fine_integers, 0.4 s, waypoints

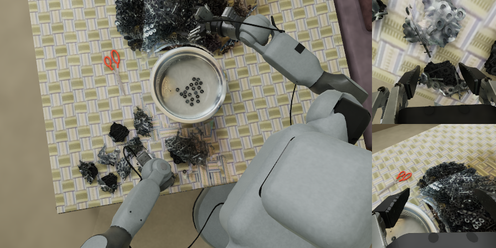R 538 -362 257, 82 13 -56, 15 -99 -1, 100. L 300 150 27, 1 4 -100, -25 -97 -4, 64. Camera 216 101 1482, 8 -13 -99, -82 -58 1
53822,-36168,25654,-26958,-1971,-14391,10040,29977,14974,2678,-30759,3974,-9,6368

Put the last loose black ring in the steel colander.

53826,-36182,25653,-26962,-1970,-14400,10040,24663,10262,6922,-30144,7636,-148,3238
